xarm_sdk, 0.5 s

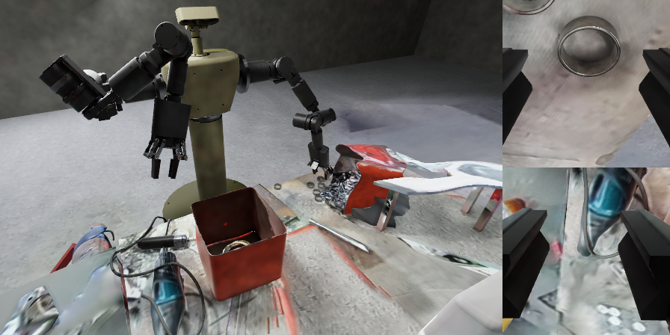R 450 -280 387, 27 -36 -89, -11 91 -40, 37. L 315 469 42, -10 35 -93, -96 -29 -1, 55. Camera 1097 -350 821, -73 39 -56, 47 88 0
right.set_servo_cartesian([449.8, -279.8, 387.1, -156.0, 11.9, -168.0])
right.set_gripper_position(404)
left.set_servo_cartesian([314.5, 468.8, 41.9, -179.6, 21.2, -73.1])
left.set_gripper_position(604)

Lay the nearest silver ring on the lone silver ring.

right.set_gripper_position(421)
left.set_servo_cartesian([312.1, 470.8, 29.4, -179.8, 21.3, -73.0])
left.set_gripper_position(601)
